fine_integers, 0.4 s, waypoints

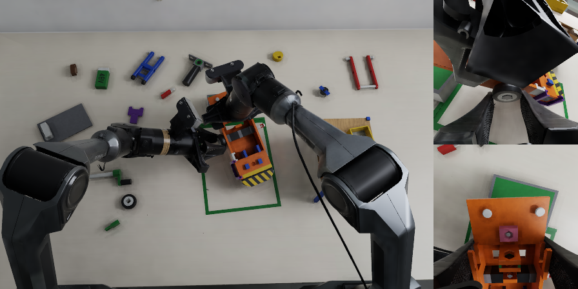R 416 -44 88, 24 12 -96, 37 -93 -3, 80. L 351 -6 67, 17 -84 -52, -89 -36 29, 35. Camera 3 3 850, 41 -1 -91, -2 -100 0
41619,-4367,8776,-29838,-5710,-3968,7997,35145,-596,6735,19480,-10950,8259,3485

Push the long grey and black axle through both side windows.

41455,-3966,8935,-29702,-5691,-3970,3851,34774,230,7052,19530,-10829,8295,4936
